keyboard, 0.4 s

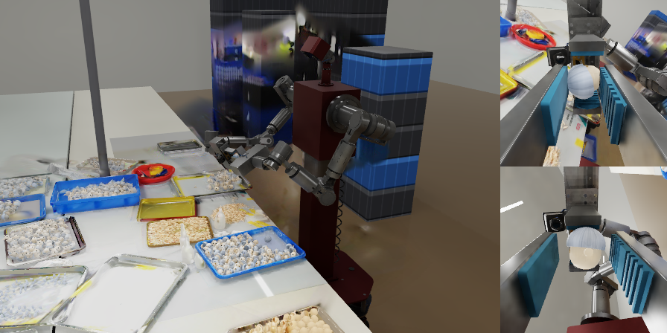R -58 590 1744, 43 -19 -88, 50 86 6, 37. L -52 587 1725, -42 19 88, 76 -45 46, 23. Camera 839, 0 34 94, 100 0 0

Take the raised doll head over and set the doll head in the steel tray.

R> d2 s3 x22 L> a2 f1 w2 x10
